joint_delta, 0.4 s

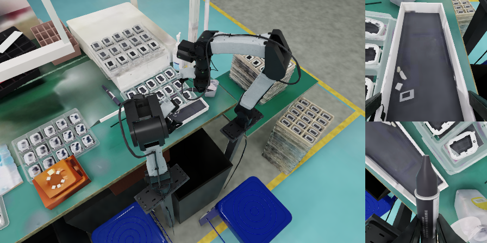R joints 23 78 62 -74 0 -25, 202 -144 136, 0 0 -100, 75 -66 0, 17. L joints -23 92 34 -11 52 62, 201 3 51, -10 -81 -57, -99 10 4, 79. Camera -261 352 912, 41 -35 -84, -65 -76 0

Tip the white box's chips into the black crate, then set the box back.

R500500500500500500483 L500490512489520508459
